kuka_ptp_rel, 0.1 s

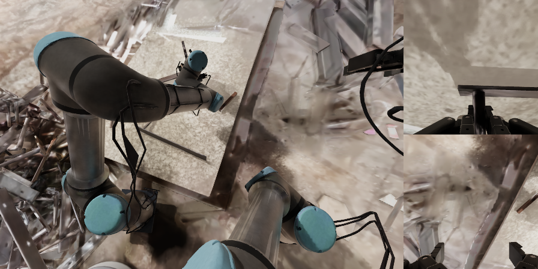R joints 44 -127 110 -95 -71 -41, 371 -372 423, 47 -2 -88, 2 100 -1, 88. L joints 55 -51 101 -166 -55 -50, 745 138 50, 62 27 -73, -41 91 -1, 18. Camera 60 -7 758, 37 6 -93, 6 -100 -5

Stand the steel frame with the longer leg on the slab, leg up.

L: PTP_REL {A1 -0.36, A2 0.64, A3 0.18, A4 -1.44, A5 1.44, A6 0.00}
L: GRIP(0.1)
